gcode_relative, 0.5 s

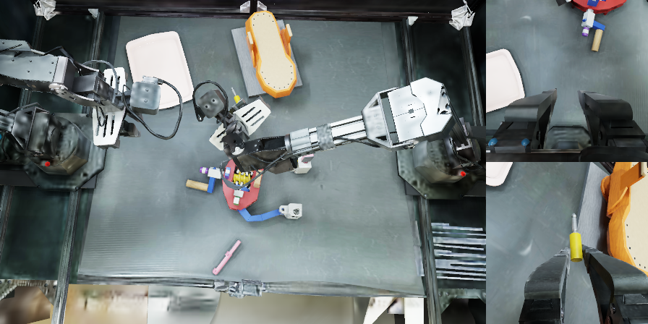R 107 32 89, 81 7 -58, 44 -74 51, 12. L 2 240 199, 0 -32 -95, -100 0 0, 24. Camera -284 22 937, 28 0 -96, 2 -100 1

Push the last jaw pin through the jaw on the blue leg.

T1 G91 G1 X-30.6 Y-14.9 Z32.1 A-13.1 B2.8 C15.5 S0.0
T2 G91 G1 X0.0 Y0.0 Z0.0 A0.0 B0.0 C0.0 S25.1
